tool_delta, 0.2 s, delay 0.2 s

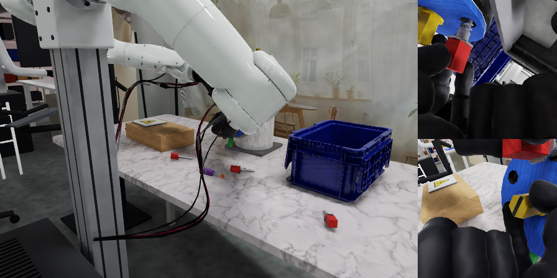R 75 225 1002, 28 -11 95, 72 -63 -29, 16, tips -10 -143 194, -1 -160 185, -30 -138 94, -13 -136 83, 2 -128 80. L 71 169 997, 38 92 9, 78 -26 -57, 16, tips -27 154 183, -18 166 177, -29 139 86, -18 136 76, 1 130 70. Camera 371, 0 29 96, 100 0 0

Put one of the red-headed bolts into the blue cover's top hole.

R500500500500500500484t499500500i500500500 L509500508501500501484t500500500i500500500
